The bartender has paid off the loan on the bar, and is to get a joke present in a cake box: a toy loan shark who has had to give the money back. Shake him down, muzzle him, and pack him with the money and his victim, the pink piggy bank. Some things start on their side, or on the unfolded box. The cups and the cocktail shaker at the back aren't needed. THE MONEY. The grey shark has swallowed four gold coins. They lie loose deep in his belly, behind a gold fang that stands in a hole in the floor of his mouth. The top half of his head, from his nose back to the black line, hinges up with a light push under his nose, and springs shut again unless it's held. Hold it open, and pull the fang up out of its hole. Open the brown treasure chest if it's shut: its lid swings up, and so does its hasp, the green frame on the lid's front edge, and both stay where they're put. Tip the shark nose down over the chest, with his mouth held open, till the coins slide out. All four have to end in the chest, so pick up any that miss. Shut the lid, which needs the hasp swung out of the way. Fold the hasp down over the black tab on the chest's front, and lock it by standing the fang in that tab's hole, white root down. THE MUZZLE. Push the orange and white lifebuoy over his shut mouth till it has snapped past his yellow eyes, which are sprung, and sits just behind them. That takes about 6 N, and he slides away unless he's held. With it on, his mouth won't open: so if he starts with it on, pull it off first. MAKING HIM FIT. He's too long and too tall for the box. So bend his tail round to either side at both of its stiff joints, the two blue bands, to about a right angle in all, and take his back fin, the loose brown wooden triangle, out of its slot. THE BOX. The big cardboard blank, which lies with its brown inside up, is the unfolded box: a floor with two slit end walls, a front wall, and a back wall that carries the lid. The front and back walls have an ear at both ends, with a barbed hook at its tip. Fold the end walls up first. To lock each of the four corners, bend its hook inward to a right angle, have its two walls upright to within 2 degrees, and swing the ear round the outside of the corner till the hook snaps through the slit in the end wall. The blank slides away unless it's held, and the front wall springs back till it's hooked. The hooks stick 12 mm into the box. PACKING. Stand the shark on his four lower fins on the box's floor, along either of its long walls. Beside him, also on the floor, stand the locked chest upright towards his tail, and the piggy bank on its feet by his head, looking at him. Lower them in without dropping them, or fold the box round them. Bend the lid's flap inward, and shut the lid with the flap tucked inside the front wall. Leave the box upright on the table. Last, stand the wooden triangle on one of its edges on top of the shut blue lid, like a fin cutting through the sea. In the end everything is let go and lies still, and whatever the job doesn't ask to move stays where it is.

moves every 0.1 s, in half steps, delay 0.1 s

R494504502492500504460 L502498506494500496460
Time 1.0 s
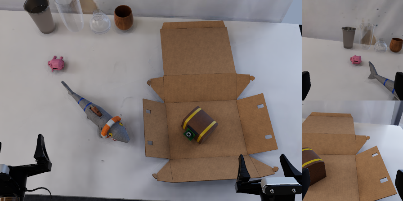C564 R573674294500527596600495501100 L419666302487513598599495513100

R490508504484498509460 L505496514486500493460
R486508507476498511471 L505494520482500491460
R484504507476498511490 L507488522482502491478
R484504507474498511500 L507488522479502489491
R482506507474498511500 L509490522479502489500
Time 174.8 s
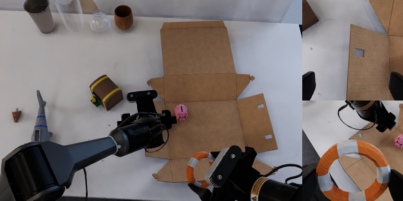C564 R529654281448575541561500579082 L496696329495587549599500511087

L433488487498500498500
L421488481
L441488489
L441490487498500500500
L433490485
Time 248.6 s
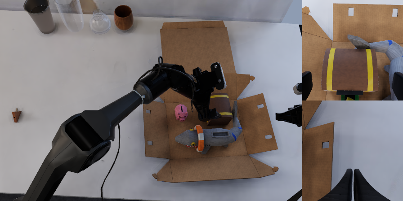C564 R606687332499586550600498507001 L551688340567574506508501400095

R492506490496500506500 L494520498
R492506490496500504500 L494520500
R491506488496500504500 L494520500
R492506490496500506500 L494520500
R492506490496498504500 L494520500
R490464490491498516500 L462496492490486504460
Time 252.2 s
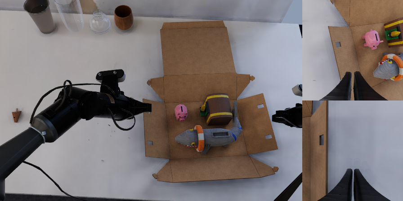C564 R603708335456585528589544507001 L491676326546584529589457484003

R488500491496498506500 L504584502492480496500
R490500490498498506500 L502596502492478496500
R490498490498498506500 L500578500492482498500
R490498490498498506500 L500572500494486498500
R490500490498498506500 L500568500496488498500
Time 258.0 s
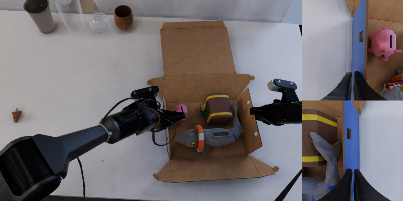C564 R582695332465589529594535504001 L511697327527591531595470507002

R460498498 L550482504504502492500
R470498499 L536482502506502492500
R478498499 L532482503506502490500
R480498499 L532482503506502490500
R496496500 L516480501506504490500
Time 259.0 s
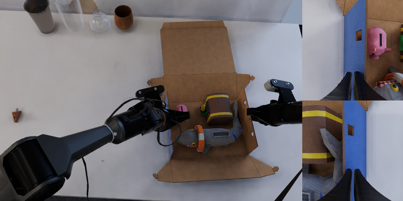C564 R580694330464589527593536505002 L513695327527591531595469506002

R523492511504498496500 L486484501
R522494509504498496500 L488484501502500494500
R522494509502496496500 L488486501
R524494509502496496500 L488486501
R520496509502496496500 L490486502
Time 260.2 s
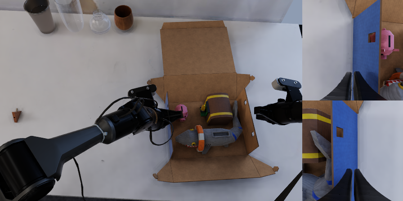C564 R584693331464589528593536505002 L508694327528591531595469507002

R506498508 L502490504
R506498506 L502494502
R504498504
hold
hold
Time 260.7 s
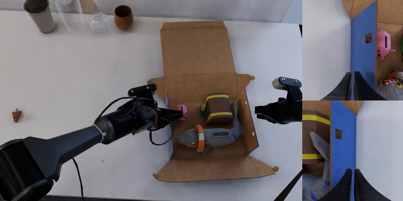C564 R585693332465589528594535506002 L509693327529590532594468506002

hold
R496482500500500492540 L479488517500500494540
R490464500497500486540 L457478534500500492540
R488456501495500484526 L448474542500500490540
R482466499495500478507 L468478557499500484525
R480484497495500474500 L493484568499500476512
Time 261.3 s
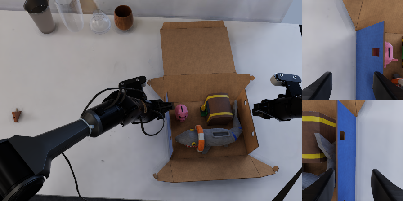C564 R584689332472592526596528507042 L502690332533589532593463506053

R478494497495500470500 L508486580499502470500
R480498501495502468500 L516494589499502468500
R484496505497502466500 L516504591499502468500
R486494507499502466500 L516508591499502470500
R492492508503502478500 L516508589499502470500
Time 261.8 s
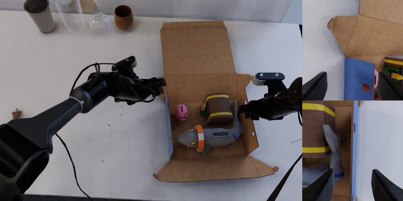C564 R579689330490598517599508508043 L503689349551581530583445507059

R498492510505504488500 L516506587497502468500
R500490510506504496500 L518508583495504468500
R500490510506502498500 L518508581495506468500
R500490510506502498500 L518508581495506466500
R500492508506502500500 L518506579495506466500
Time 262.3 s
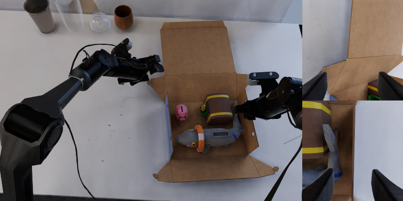C564 R578689330498599516600501508043 L504691369566568531570429508059

R498492508506502500500 L517504573495506468500
R498492508506502500500 L517504565497506472500
R496492508506502500500 L516502553497506476500
R498492508506502500500 L514502541497506478500
R498492508506502500500 L513502531495506482500
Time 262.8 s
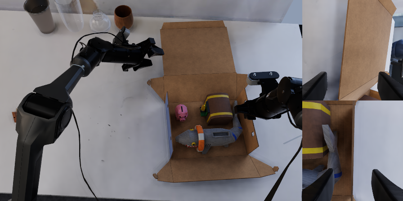C564 R578689330498599516600501508043 L506693385578554530554417509059

R498492508506502500500 L511500516495506488500
R496492508506502500500 L514502507496504492500
R498494508506502500500 L520504503496504494500
R498494506 L522508503498504494500
R498494506 L522510501496504494500
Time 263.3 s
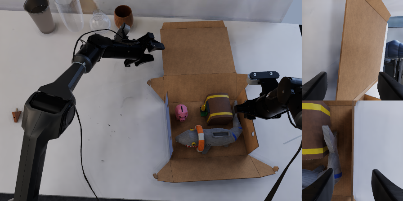C564 R578689330498599517600501507043 L507693389581551530551414509059

R498494506 L524510499496504496500
R498496504 L526508499496504496500
R498496504 L524506497498504496500
R498496506 L518506493498506496500
R498496504 L514506493
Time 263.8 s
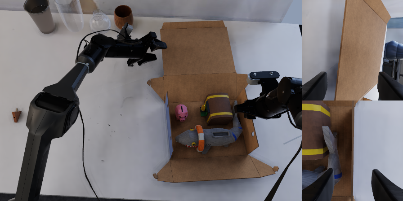C564 R578689330498599517600501507043 L509695391581550530549414510059

R498496504 L512502493
R498496504 L512502491
R498496504 L510500490
R498496504 L510502490
R500496504 L510502490
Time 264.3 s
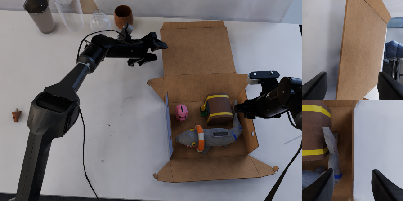C564 R578688331498598518600501507043 L510695391582550530549413509059

L512502489
L510502490
L510502490
L510502490
L510502490
L510502490
L510502492
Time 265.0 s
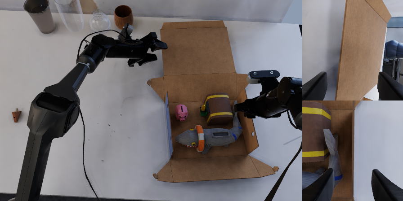C564 R578688331498598519600501507043 L510695391582550529549413509059

L508500496
L506498498
L504498500
L504498500
hold
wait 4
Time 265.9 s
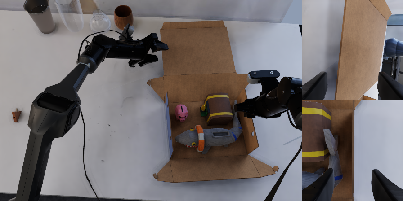C564 R578688331498598519600501507043 L511695390583549528549413509059

hold
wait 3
R500522500 L516508505
R500544500 L532518511
R500562500 L547524512
R500570500 L549530512
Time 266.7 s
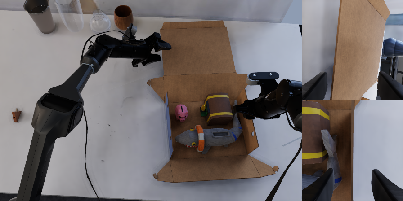C564 R578691331499598520600500506043 L514696391584548527547412509059

R498550500 L547532516
R498528502 L545530518
R498512500 L527522513
R498508498 L508514504
R496508498498498500460 L498508502
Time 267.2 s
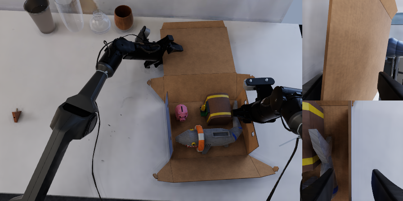C564 R579698331499598520600500506043 L524702393583548526548413510059

R496508498498498500460 L494500506
R498508498498498502472 L494500506
R498510496498498502492 L494502506
R498510496 L494502504
R500510496 L494502504
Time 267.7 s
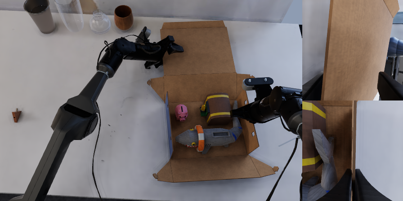C564 R578698331499598520600500507003 L524702393583549526548413510059

R500510496 L494502504
R500510496 L494502504
R500510496 L494502504
R500510496 L496486494512506505500
R500508498 L499468482520514509500
R500508498 L503448474532522509500
R500508498 L507432472536524506500
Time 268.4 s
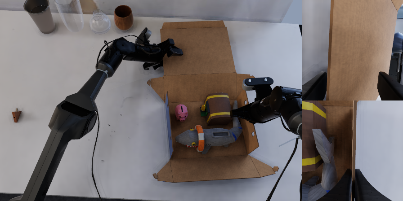C564 R578698331499598520600500507003 L524702391583551523552415503059

R500508498 L508432466538526506500
R500508498 L510438460540528506500
R500508498 L514432453540530504500
R500508498 L520428449542530502500
R500508498 L522428445542532502500
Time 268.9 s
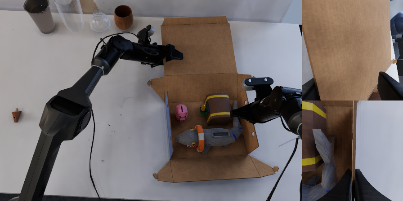C564 R578698331499598520600500507003 L522695384583553520556422474060

R500508498 L523430441542532500500
R500508498 L525432435540534500500
R500508498 L527434429540536500500
R500508498 L529436423540536500500
R500508498 L530438417540538498500
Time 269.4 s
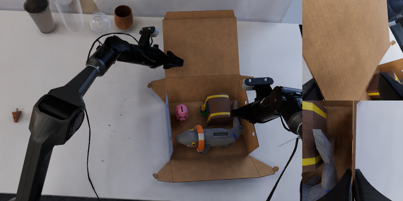C564 R578698331498598520600500508003 L522688375583553517553436445060

R500508498 L534442410538538498500
R500508498 L536446406538538498500
R500508496 L538452404536536498500
R500508498 L540458404534536497500
R500508498 L542462406530534497500
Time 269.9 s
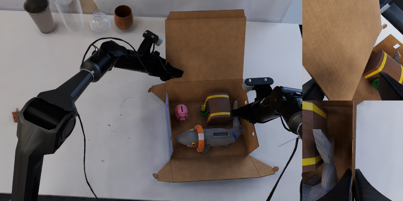C564 R578698331498598521600500507003 L521682364583553515543455422060

R500506498 L544466406528532495500
R500508498 L546468404526530495500
R500508498 L548470404526530495500
R500508498 L546472418518526495500
R500508498 L543474434510522494500
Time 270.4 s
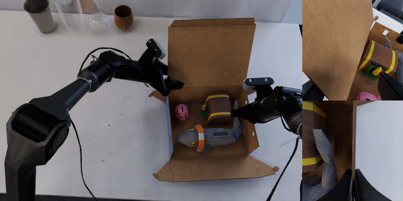C564 R578698331498598521600500507003 L522681355584553516535471411060

R498508498 L540474446504518492500
R498508498 L536474452502516492500
R498508498 L531476471496514492500
R498508498 L527478485494512492500
R498508498 L526478493492510492500
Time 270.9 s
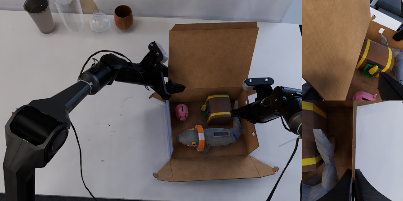C564 R578698331498598521600500507003 L523680353584552514533472410060

R498508498 L522482489494510492500
R498508498 L516486495494508494500
R498508498 L510488500494506494500
R498508498 L508490504494504496500
R498508498 L504494508494502496500
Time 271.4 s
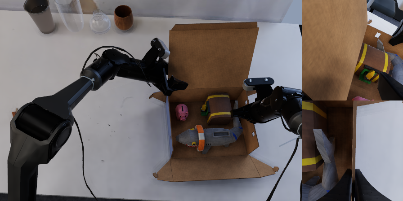C564 R578698331498598521600500507003 L525679354586550511530469410060

R498506498 L501496512
R498506498 L499500514
R498508498 L497502512494500498500
R498508498 L496502510
R498506498 L496502506
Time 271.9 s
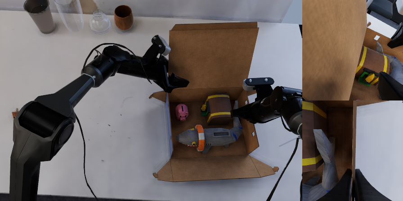C564 R578698331498598521600500507003 L525678356587549509528466410060

R498508498
R498508498
R498508498
R498506498
R498508498
R498508498
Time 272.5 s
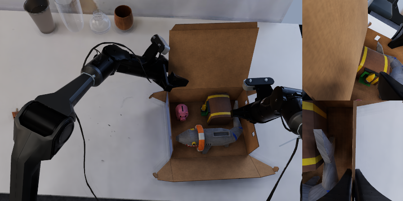C564 R578698331498598521600500507003 L525678356587549508529465411060

R498506498
R498508498
R498508498
R498508498498500500528 L474486499
R498508498498500500528 L448472498
R498504498498500500518 L452476498
L446468496
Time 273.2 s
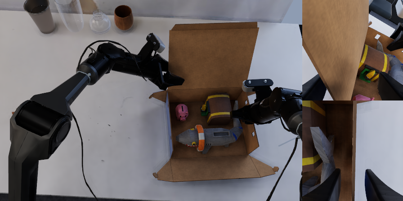C564 R578699331498598519600500507029 L519676358587549509529464411060

R498494502 L438464493500500502500
R498474502 L447480486490490508500
R498450502 L459498486481478517500
R500432500 L471516487475470521500
R500420500 L477524489473466523500
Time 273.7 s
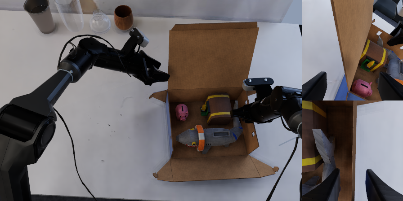C564 R578695332498598520600501507029 L509673356582556511539459418060

R523438519504508506500 L480524491477466521500
R546458538510518510500 L482520493481466519500
R552472548513520511500 L484516495487470517500
R552486554513520515500 L484514495489470515500
R555490562517520517500 L484514495491468514500
